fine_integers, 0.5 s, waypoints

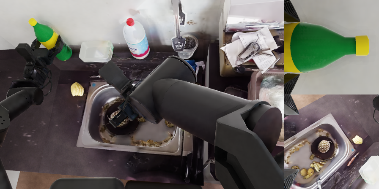R 361 7 407, 17 42 -89, 78 -61 -14, 103. L 759 451 288, 98 0 -18, 0 -100 0, 101. Camera 146 -199 1115, 34 20 -92, 7 -98 -19
36057,687,40669,-25243,-11715,-4801,10300,75944,45104,28753,24120,65,20084,10122

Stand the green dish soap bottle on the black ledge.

36047,673,40649,-25238,-11722,-4820,10257,75801,44945,28429,24209,42,19958,10272
